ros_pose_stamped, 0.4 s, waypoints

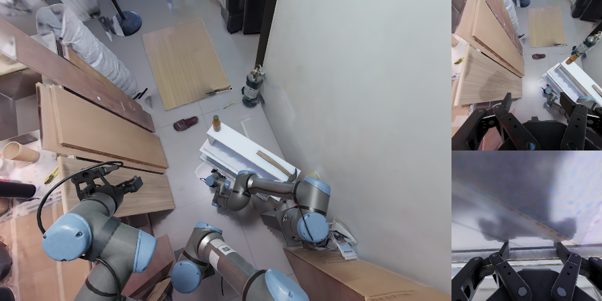R 495 -16 7, 24 -36 -90, 84 54 0, 87. L 376 335 1185, 48 2 -88, 0 -100 -2, 87. Camera 188 39 1847, 26 -9 -96, -33 -94 0
right_pose: {position: {x: 0.4948, y: -0.0162, z: 0.0073}, orientation: {x: 0.466, y: 0.856, z: -0.105, w: 0.196}}
right_gripper: {position: 0.0875}
left_pose: {position: {x: 0.3757, y: 0.3351, z: 1.1852}, orientation: {x: -0.969, y: 0.004, z: -0.246, w: 0.011}}
left_gripper: {position: 0.0874}

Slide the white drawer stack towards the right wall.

right_pose: {position: {x: 0.4955, y: -0.0206, z: 0.0067}, orientation: {x: 0.471, y: 0.854, z: -0.108, w: 0.196}}
right_gripper: {position: 0.0874}
